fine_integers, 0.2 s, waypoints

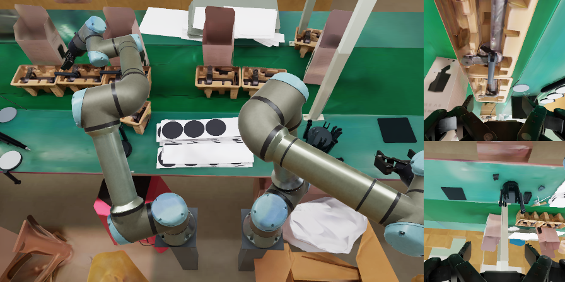R 122 -519 412, 84 -2 -54, 0 100 -5, 88. L 710 745 201, 0 73 -68, -100 -3 -3, 84. Camera -338 6 1197, 53 2 -85, 3 -100 -1
12215,-51901,41155,-322,21363,-523,8759,70999,74472,20087,-17688,16892,7386,8411

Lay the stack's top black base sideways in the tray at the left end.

12216,-51898,41129,-333,21386,-530,8760,69962,73395,22352,-17739,16848,7404,8723
